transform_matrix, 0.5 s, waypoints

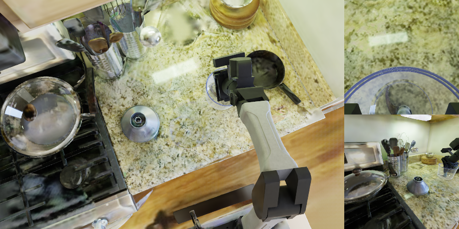R 455 -94 55, 54 -4 -84, -8 -100 0, 32. Camera 246 165 903, 22 -7 -97, -33 -94 0
matrix: 0.836 -0.081 0.542 0.455 -0.068 -0.997 -0.045 -0.094 0.544 0.000 -0.839 0.055; gripper: 0.032

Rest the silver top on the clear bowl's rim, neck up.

matrix: 0.830 -0.074 0.554 0.460 -0.063 -0.997 -0.038 -0.088 0.555 -0.003 -0.832 0.131; gripper: 0.034
